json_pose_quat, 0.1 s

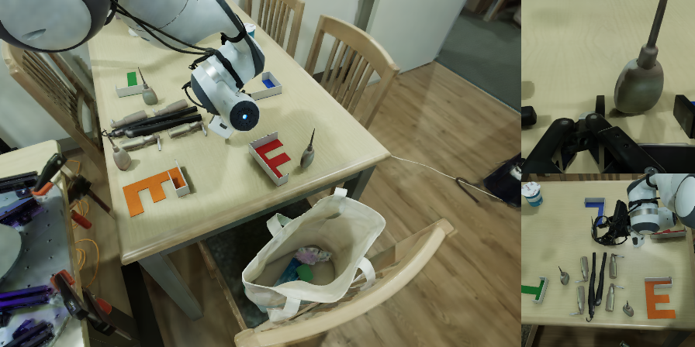R 632 294 25, 21 85 -48, 98 -22 5, 66. Camera 353 -426 584, 31 54 -78, 87 -50 0
{"arm": {"position": [0.632, 0.294, 0.025], "rotation": [0.302, -0.664, -0.549, -0.408], "gripper": 0.066}}

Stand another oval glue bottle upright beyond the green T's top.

{"arm": {"position": [0.612, 0.254, 0.059], "rotation": [0.310, -0.663, -0.547, -0.406], "gripper": 0.067}}
